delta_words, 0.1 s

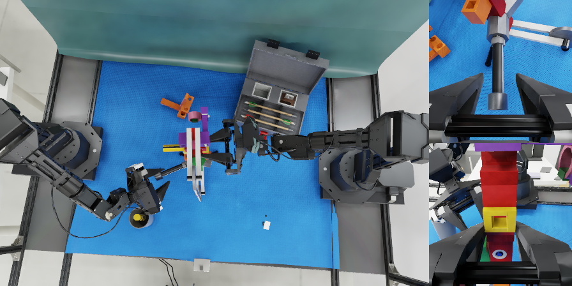R -22 819 197, -100 8 -5, -5 0 100, 30. L -144 932 134, 63 57 53, 38 37 -85, 37. Camera 1047, 1 97 25, 100 -1 0

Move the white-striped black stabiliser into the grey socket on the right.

R right 0 tipaway 0 close 30 L left 4 down 5 away 4 tipnear 3 tipright 1 open 1
